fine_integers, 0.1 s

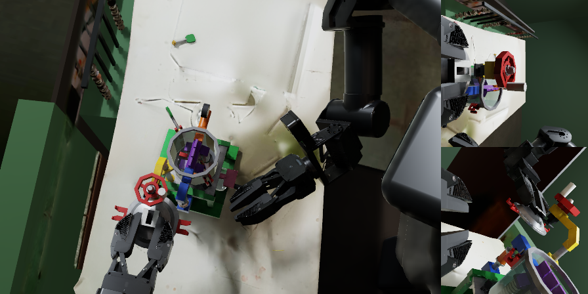R 309 40 164, 70 69 -18, 41 -59 -70, 25. L 464 111 236, 5 -96 -27, -100 -6 0, 31. Camera 304 198 1105, 8 -29 -96, -97 -26 0
30881,3960,16446,-18924,68,-11182,2542,46402,11141,23562,14570,-13774,11004,3084

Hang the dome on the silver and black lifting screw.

30878,3961,16445,-18934,77,-11175,2601,46694,10585,23657,14400,-13805,11066,1612
